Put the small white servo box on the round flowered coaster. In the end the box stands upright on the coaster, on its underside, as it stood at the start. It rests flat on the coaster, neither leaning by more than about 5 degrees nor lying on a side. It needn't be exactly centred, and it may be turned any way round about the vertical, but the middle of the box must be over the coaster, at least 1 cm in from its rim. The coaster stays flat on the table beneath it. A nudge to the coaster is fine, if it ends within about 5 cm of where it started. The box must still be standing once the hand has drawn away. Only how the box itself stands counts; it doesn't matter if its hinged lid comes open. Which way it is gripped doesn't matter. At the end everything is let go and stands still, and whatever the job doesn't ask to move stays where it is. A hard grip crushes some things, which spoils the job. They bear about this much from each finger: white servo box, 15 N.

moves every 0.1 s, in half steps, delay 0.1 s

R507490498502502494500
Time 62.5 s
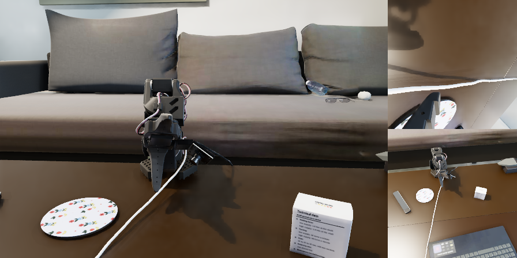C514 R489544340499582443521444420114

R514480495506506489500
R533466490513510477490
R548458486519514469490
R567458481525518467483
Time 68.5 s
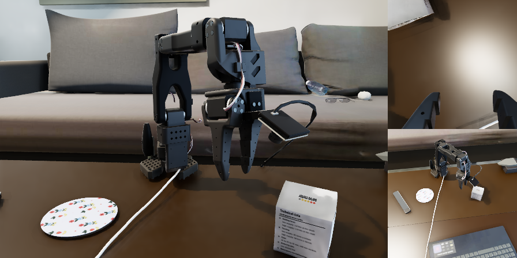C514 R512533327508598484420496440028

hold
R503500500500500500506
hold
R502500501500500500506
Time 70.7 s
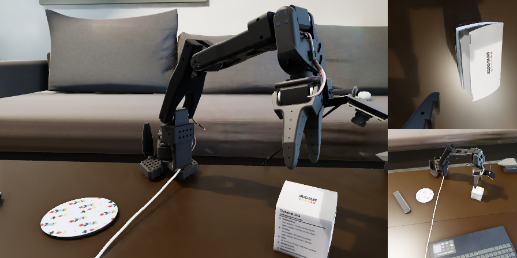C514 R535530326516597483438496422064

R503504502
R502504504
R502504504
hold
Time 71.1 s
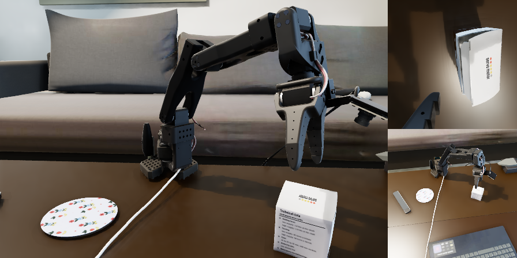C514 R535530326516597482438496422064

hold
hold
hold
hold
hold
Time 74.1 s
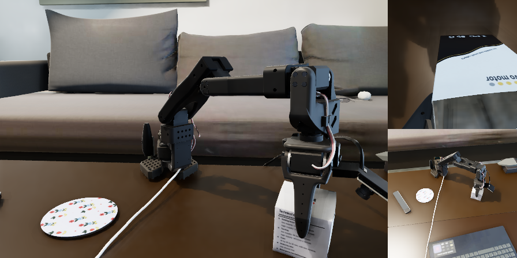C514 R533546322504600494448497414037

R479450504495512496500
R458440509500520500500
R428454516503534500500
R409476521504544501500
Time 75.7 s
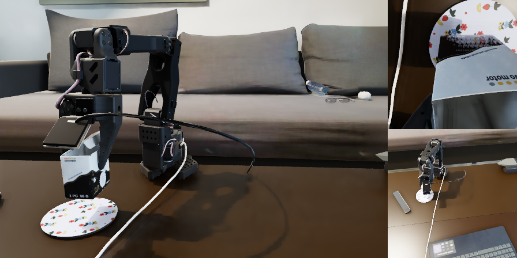C514 R465536339496600492401497512037

R485526506501506498500
R496518502
R500508500
hold
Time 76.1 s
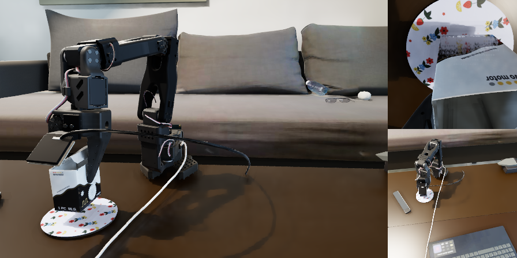C514 R462541340496600493401497517037

hold
hold
R501508498
R498512499
R500512500
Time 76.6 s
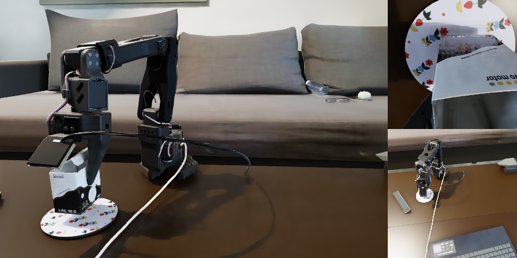C514 R462542340496600492401497516037

R500510500
R502512501
R500512500
R500510500
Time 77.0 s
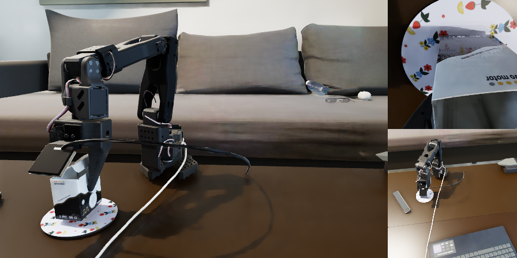C514 R462544340496600492401497516037

R500508500
R500508500
R500508500
R500500500
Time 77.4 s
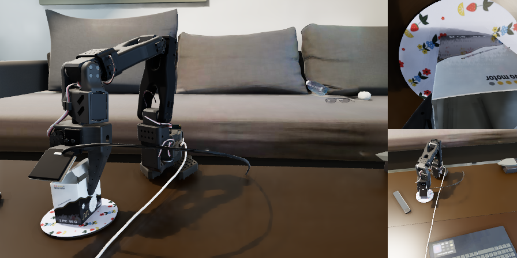C514 R462545340496600492401497516037

R500500500500500500500
hold
hold
R502500501500500500528
R503500500500500500528
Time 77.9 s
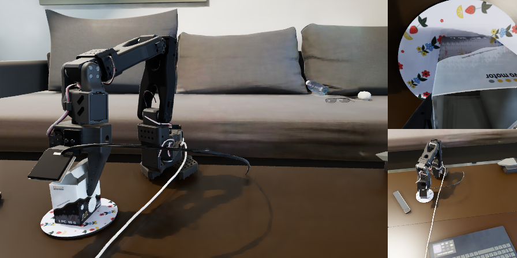C514 R462545340495600492401497516040

R506500499500500500519
R508498499
R506484499
R504468501
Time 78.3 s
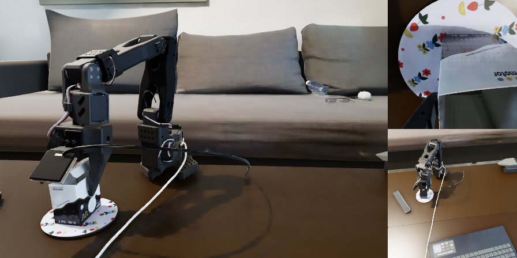C514 R462545341496600493401498516063

R506448502
R504430501
R504442498
R502460497
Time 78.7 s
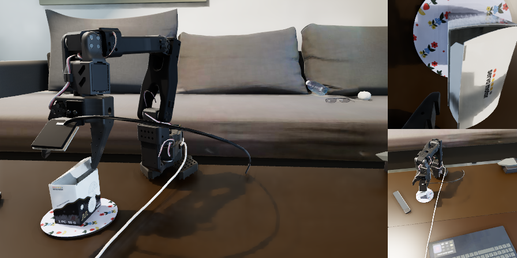C514 R463535342497600494401498516063

R502480497
R502492497
R504498498
R504498498
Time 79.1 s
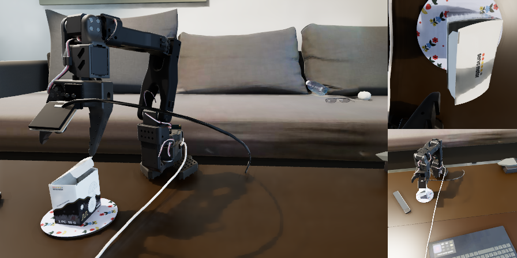C514 R463532342496600493401497516063

R504498498
R504498498
hold
hold
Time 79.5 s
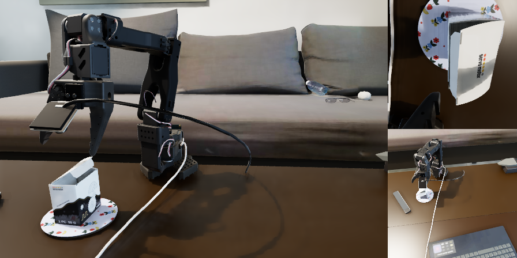C514 R463532342496600493401497516063

hold
hold
hold
hold
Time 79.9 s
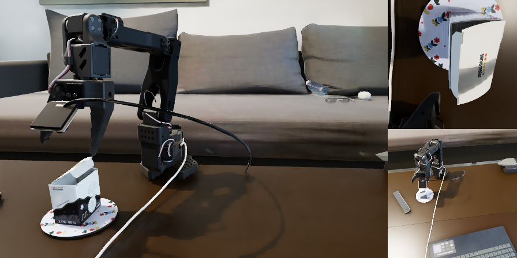C514 R463531342496600493401497516063

hold
hold
hold
hold
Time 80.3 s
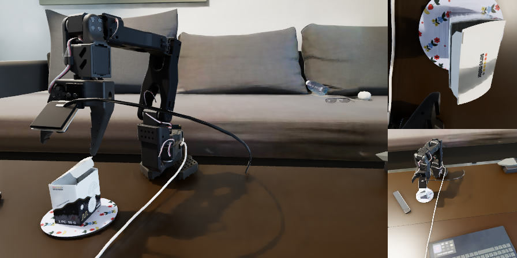C514 R463531342496600493401497516063

hold
hold
hold
hold
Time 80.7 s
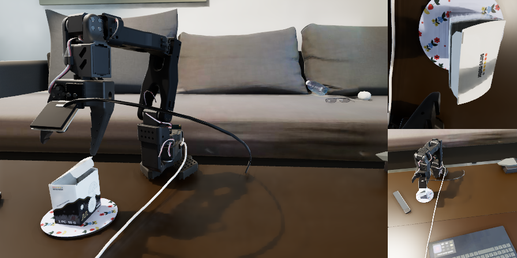C514 R463531342496600493401497516063

done
